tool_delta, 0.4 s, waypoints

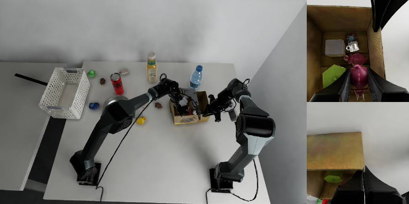R 257 847 442, -43 90 -5, 7 -3 -100, 3. L 158 852 476, 48 88 -2, 7 -6 -100, 31. Camera 939, -1 85 52, 100 1 0

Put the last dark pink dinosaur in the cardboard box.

R499502500499499500497 L497501509499500502515
